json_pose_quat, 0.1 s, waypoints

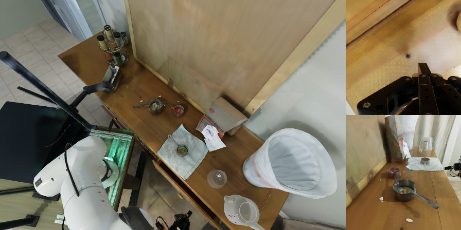R 496 -123 -163, 56 79 -26, -60 60 52, 0. Camera 381 -52 909, -6 45 -89, 99 15 1
{"arm": {"position": [0.496, -0.123, -0.163], "rotation": [0.438, -0.150, 0.780, 0.420], "gripper": 0.000}}

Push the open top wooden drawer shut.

{"arm": {"position": [0.500, -0.110, -0.162], "rotation": [0.446, -0.164, 0.774, 0.418]}}
